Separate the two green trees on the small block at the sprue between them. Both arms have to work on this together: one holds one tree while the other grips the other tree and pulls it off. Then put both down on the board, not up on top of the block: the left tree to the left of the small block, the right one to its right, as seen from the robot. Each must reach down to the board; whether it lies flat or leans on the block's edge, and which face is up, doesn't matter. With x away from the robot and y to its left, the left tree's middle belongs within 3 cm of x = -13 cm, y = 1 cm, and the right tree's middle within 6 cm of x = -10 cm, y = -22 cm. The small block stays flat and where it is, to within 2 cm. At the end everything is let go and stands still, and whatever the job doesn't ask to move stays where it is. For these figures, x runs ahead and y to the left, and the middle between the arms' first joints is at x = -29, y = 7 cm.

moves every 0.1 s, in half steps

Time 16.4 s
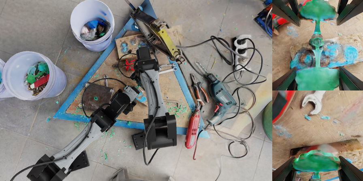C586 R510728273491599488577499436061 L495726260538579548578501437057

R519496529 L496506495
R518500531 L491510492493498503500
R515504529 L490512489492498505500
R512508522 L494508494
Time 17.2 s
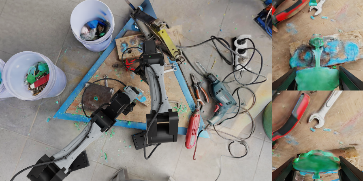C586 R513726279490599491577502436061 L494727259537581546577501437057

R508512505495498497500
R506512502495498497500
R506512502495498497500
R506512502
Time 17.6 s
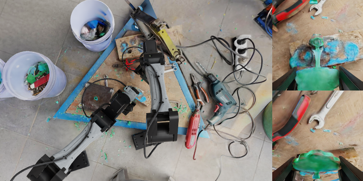C586 R514726279490599490577502436061 L494727259537581546578501437057

R505512503
R505512503
R505512503
R505512503
R505512503
R506512502
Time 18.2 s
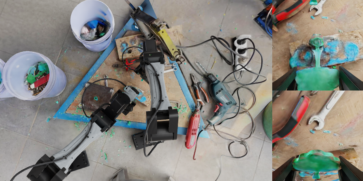C586 R514727280491599489577500437061 L494727259537581546578501437057

R504506500
R504502500
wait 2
R512500493500494500500 L492498487501490498500
R521498483500488500500 L482498472501480498500
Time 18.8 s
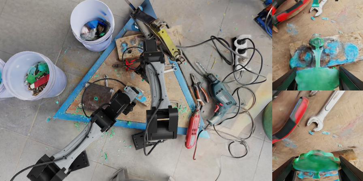C586 R515727280491599488578500438061 L494727259537580547579500439057

R531498470500480500500 L467498452500466500500
R538498456498474499500 L456494436502456501500
R540494450500470500500 L450488437503450499500
R540490450503468499500 L442490439503446502500
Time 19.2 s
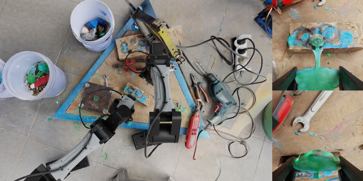C586 R521728275492599486584499446061 L491726249529580553588499453057

R540494450503466499500 L435498439501442503500
R538498448503464499500 L427506436498440506500
R537508450500464500500 L424512434498440506500
R537514455502464501500 L420514432499440509500
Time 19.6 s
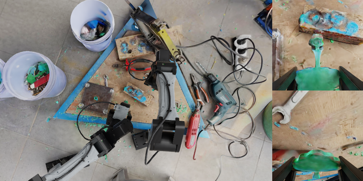C586 R528728268494599485591499459061 L486726239517580558597497475057

R530528465503464499500 L418522432501440510500
R525538473504464500500 L415528436501440510500
R513544487507468500500 L419542448501446510500
R509542497509474501500 L426548464502454511500
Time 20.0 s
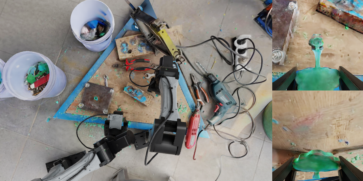C586 R531734263496598482597499474061 L480729230504580560600496499057

R505536503510480499500 L437546476502464511500
R503532507507488500500 L447546487501476513500
R502530504506494499500 L454544490502486516500
R501528503 L459540493502492516500
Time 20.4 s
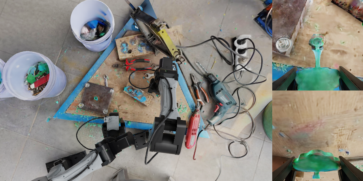C586 R532738264498599485598499480061 L477735228497581559599496510057

R499528497 L466534497503494514500
R499524497 L469530497503496514500
R498524496 L468528498503496514500
R498524496 L468530498503496514500
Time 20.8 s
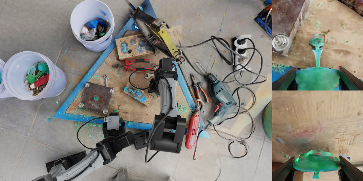C586 R532740264498599485598499480061 L477738229497580559599496511057

R499524494 L466530497503496514500
R499520494 L466524497503498514500
R499514494 L466518497503498514500
R499512494 L467514495502498516500
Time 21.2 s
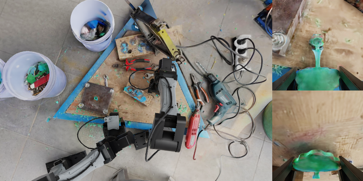C586 R532742264498599486598499480061 L477739229498580560599495511057

R497510493 L467512495502498516500
R497510493 L466514494501498517500
R498510492 L466514494501498517500
R498510492 L466514494501498517500
R498510492 L466512494502498516500
R498510492 L464512496502498516500
R498510492 L466512494502498516500
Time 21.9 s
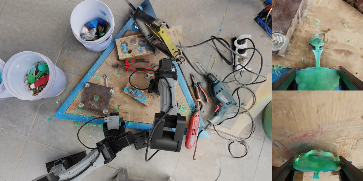C586 R532742264498599486598499481061 L477739229498580560599495511057

R497508493 L466512494501498517500
R498504496 L464514493501498517500
R498502499 L463514495501498517500
L464514493501498517500
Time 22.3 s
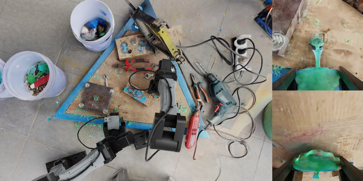C586 R532743263498599485598499481061 L477739229498580560599494511057

L464514493501498517500
L464514493501498517500
L463514495501498517500
L464514493501498517500
L464514493501498517500
L464514493501498517500
L464514493501498517500
L464514493501498517500
L468512494500498514500
L470510495499498513500
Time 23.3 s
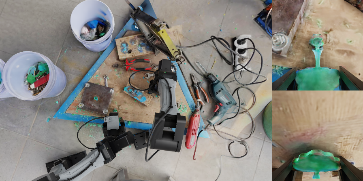C586 R532743263498599485598499481061 L476740229497579561599496511057

L471510493499498513500
L473510494499498513500
L474510493499500513500
L473510494499498513500
L476510494500500512500
R500500500500500500514 L476510494500500512514
R500500500500500500513 L474510493499500513513
R500500500500500500508 L474510493499498513509
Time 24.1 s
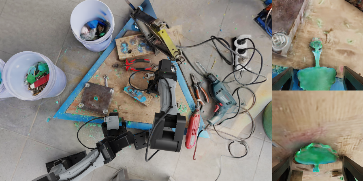C586 R532743263498599485598499481073 L476740229497580561599496511069

L474510493499498513500
L476510494500498512500
L476510494500498512500
R501478503 L475490491500498512500
R501458503 L474468488500498512500
